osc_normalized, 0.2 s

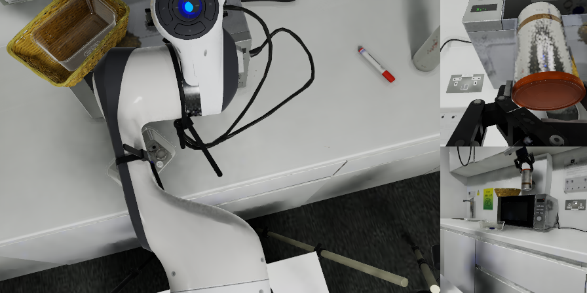R 622 -54 409, 58 -5 -81, 8 100 0, 77. Camera 140 -8 1050, 31 -7 -95, -22 -97 0

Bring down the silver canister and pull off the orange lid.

[-0.152, -0.107, 0.000, -0.008, 0.001, -0.061, -0.38]
